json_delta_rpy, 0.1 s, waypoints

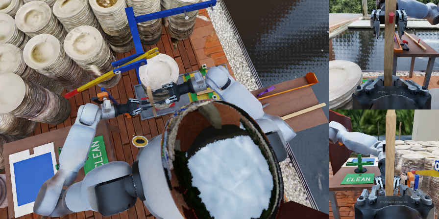R 299 38 664, 3 96 -28, 100 -4 0, 44. L 300 57 574, -3 -94 -34, -100 3 1, 18. Camera 50 58 1474, 22 -6 -97, -28 -96 0

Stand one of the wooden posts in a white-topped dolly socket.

{"right": {"position": {"x": 0.7, "y": 8.4, "z": -1.5}, "rotation": {"roll": 0.1, "pitch": -0.2, "yaw": -0.1}}, "left": {"position": {"x": 0.3, "y": -0.1, "z": 0.7}, "rotation": {"roll": 0.5, "pitch": -0.4, "yaw": 0.1}, "grip": 0.00}}
